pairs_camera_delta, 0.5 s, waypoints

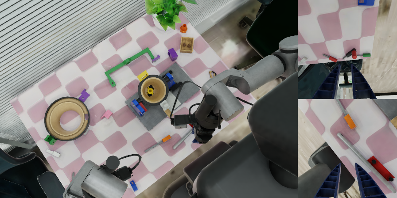R 172 140 1055, -16 50 85, 1 -86 51, 31. L -182 307 948, -21 37 91, 50 84 -22, 23. Camera 1120, 0 -25 -97

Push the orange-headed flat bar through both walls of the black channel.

R: position x=-98 y=+0 z=-1 rotation rx=+14.5 ry=-17.5 rz=-27.1 grip=-1 | L: position x=+0 y=+0 z=+0 rotation rx=-0.1 ry=-0.1 rz=-0.1 grip=+1
